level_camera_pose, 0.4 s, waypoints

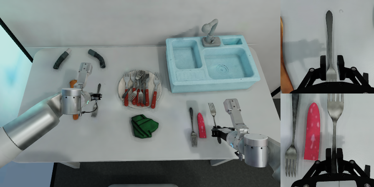R 312 782 238, -4 85 52, 100 0 9, 8. L -210 780 391, 3 85 53, 100 0 -6, 17. Camera 851, 0 89 45, 100 0 0
R578695310496585552600500509008 L448695348503585553600500494017

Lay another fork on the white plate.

R563695312496585552600500507000 L448706357503585553600500495017
